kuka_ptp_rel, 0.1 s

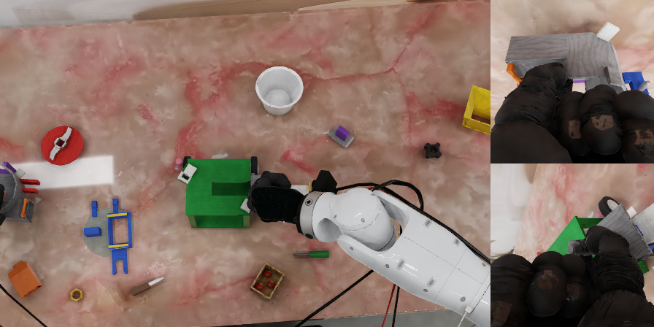R joints -64 -36 35 -111 -129 -26 -14, 427 -93 136, 54 -5 -84, -10 -99 0, 11, tips 19 -134 193, 11 -159 193, 8 -122 129, 21 -120 123, 32 -118 111. L joints 104 -25 -78 -93 32 2 -1, 440 419 92, 19 -46 -87, 93 37 1, 1, tips 3 135 182, -3 153 184, -1 122 126, 9 123 120, 18 125 100. Camera 79 -20 1214, 34 -3 -94, -9 -100 0

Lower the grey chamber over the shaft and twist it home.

R: PTP_REL {A1 0.11, A2 -0.43, A3 -0.11, A4 0.10, A5 -0.10, A6 -0.22, A7 0.24}
R: GRIP(2.2)
L: GRIP(0.0)
